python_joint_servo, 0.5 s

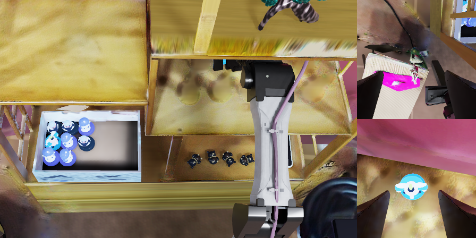R joints -2 100 117 -52 -11 -8, 460 -217 351, 81 17 -56, 21 -98 1, 69. L joints 35 99 124 -93 17 33, 280 391 308, 45 -4 -89, -3 -100 3, 87. Camera -110 -6 1166, 43 -10 -90, -3 -100 9
right.servo_j([-0.029, 1.744, 2.049, -0.913, -0.193, -0.141])
right.gripper.move(0.069)
left.servo_j([0.617, 1.732, 2.164, -1.629, 0.296, 0.581])
left.gripper.move(0.087)

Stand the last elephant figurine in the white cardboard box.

right.servo_j([-0.021, 1.822, 2.102, -0.924, -0.202, -0.147])
right.gripper.move(0.070)
